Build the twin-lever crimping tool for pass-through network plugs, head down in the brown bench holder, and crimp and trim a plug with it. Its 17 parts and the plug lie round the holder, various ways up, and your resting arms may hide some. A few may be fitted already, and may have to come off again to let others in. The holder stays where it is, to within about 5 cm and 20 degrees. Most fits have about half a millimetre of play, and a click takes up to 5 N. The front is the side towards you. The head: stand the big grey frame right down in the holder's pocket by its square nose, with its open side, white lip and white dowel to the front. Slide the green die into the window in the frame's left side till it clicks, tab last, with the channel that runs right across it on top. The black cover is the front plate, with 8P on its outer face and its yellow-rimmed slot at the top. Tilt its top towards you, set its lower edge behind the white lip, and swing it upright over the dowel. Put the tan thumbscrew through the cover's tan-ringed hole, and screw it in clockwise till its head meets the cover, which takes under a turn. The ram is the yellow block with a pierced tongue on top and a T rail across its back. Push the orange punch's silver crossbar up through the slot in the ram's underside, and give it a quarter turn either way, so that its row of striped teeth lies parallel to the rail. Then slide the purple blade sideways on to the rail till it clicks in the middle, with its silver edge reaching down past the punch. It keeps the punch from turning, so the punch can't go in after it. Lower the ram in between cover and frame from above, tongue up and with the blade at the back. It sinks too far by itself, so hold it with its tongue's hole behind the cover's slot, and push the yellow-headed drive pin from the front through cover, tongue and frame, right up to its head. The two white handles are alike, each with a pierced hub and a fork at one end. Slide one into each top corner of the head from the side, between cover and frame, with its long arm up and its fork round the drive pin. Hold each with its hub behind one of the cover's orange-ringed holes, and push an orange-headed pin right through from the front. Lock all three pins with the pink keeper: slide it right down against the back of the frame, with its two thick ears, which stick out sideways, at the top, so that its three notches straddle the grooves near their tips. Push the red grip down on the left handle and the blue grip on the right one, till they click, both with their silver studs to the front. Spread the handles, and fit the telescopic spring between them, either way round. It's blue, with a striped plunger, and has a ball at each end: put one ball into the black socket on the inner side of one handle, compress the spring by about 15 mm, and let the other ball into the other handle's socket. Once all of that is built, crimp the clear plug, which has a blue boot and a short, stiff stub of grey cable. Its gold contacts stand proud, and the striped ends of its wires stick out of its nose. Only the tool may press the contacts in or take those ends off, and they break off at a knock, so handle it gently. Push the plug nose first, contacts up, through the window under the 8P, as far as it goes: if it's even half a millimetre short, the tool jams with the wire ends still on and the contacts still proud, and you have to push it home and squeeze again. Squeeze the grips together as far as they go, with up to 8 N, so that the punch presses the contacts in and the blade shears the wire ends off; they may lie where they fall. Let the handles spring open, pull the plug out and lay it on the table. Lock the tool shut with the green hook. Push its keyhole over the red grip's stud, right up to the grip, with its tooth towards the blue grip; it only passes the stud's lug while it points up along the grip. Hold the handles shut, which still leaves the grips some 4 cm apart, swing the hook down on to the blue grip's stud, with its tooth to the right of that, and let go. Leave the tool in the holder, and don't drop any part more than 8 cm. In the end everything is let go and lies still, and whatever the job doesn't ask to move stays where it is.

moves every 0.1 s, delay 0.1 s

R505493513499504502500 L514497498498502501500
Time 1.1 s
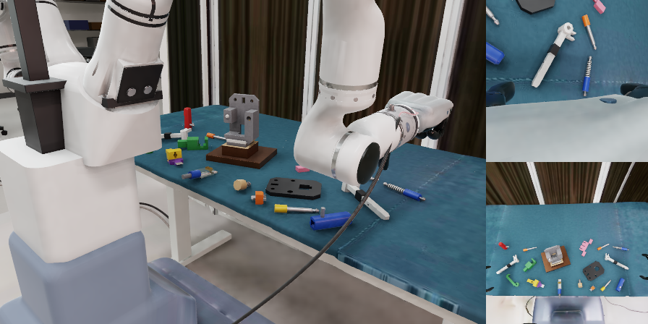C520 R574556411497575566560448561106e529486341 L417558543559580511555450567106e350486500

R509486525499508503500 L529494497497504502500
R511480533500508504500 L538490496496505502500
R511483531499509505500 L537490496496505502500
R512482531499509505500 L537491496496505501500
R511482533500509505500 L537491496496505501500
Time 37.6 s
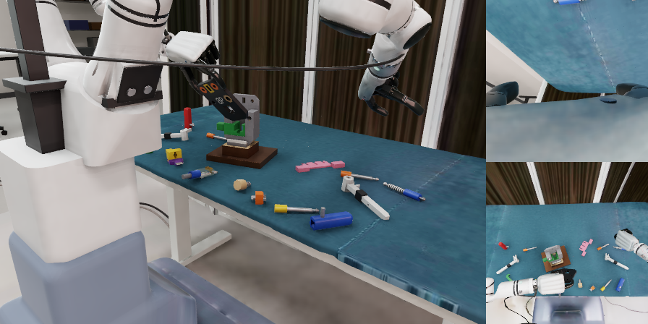C520 R589549449564577499471526592100e532495351 L485539472549587503557471423091e398463516

R466499491503489504500 L506507514497493508490
R463499491503488504500 L508509519498492510490
R465498490503490504500 L508508517497493510490
R465498489502491505500 L509507517497493509490
R465497489502490505500 L508508518498492509490
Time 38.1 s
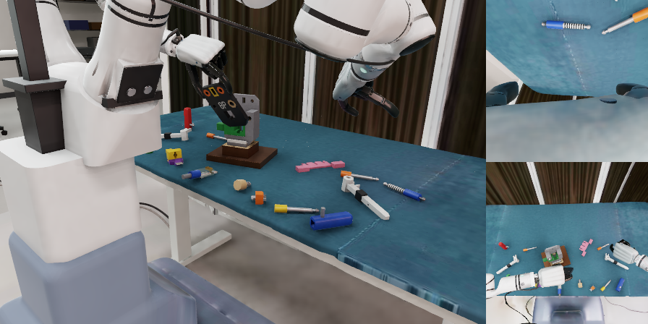C520 R573549445559580514452520586100e526500343 L488543478535594502569475432091e401461515

R478498493501494504500 L505505512500495505490
R477497492501495504500 L505505512499496505490
R470495490502493505500 L507507515497494508490
R465496487502492506500 L509508518498492509490
R479497491501495504500 L506505511499495506490
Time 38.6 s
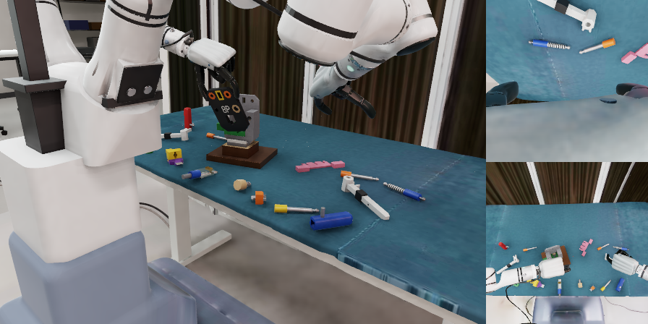C520 R558547440550584523440514579100e521500337 L491546485522598500579482441091e405458514

R478497492501495504500 L505505511499496506490
R472496490501493505500 L507507515498494508490
R467496488501492505500 L508508517498494508490
R479497491501495503500 L506505511499496505490
R483497493501496503500 L505505509500497504490
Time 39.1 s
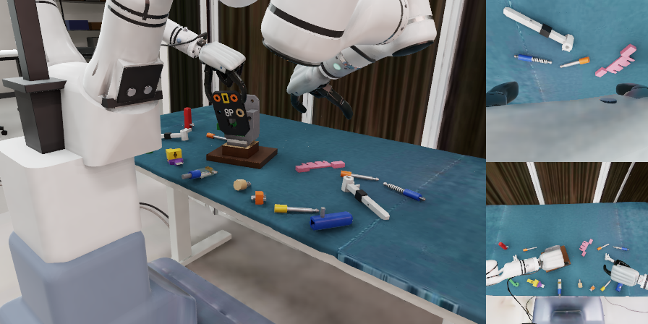C520 R545546435540587530430507571100e517500333 L493550491510599497586490450091e410456512

R483497494501497503500 L505504508499496505490
R482497494501496503500 L504504509499496505490
R486498495501497502500 L504503507499497504490
R489498496500498502500 L503503506500498503490
R491498497500498502500 L503502505
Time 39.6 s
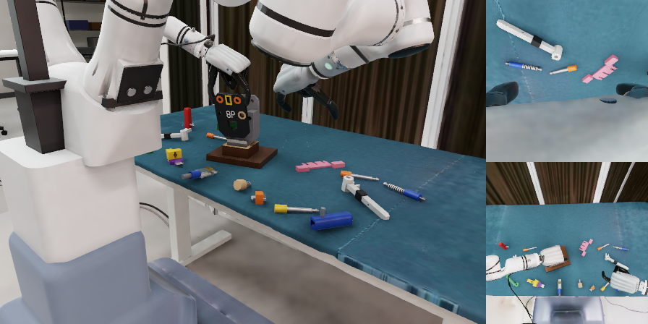C520 R538545433535588533426504567100e515500331 L495551495502600495590496456091e413455511

R492499497 L502502504500499502490
R493499497501498501500 L502502504
R493499497 L503502504500499502490
R492499498500499502500 L502502504
R495499499 L502501502
